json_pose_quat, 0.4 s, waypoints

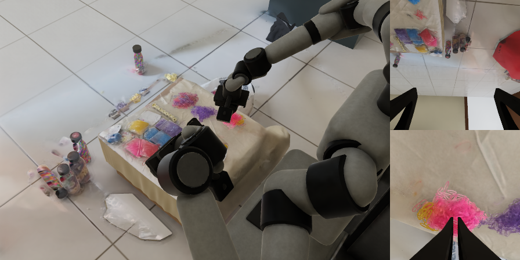R 398 -147 31, -2 0 -100, 93 38 -2, 5. L 280 251 330, 56 -2 -83, 0 100 -2, 89. Camera -17 535 921, 40 -48 -78, -77 -64 0
{"right": {"position": [0.398, -0.147, 0.031], "rotation": [0.006, -0.558, -0.830, 0.006], "gripper": 0.005}, "left": {"position": [0.280, 0.251, 0.330], "rotation": [0.294, -0.001, 0.956, -0.009], "gripper": 0.089}}

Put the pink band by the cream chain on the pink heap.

{"right": {"position": [0.399, -0.148, 0.032], "rotation": [0.003, -0.557, -0.830, 0.005], "gripper": 0.004}}
